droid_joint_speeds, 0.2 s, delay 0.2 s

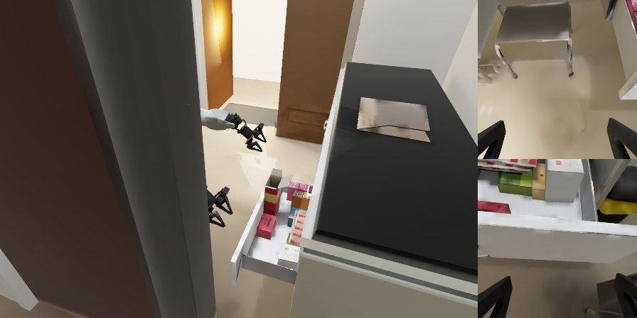R joints 6 -8 0 96 0 -40 -1, 593 -293 182, 77 -10 -63, -1 -99 15, 89. L joints -6 8 1 -98 1 40 0, 594 290 194, 78 7 -62, 0 -99 -11, 89. Torso joints -448. Base. Camera 910 -1074 1055, -26 78 -56, 95 32 0

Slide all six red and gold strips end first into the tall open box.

[0.00, 0.00, 0.00, 0.00, 0.00, 0.00, 0.00, 0.01, 0.00, 0.00, 0.00, 0.00, 0.00, 0.00, 0.00, 0.02, 0.000, 0.048, 0.018, 0.00]
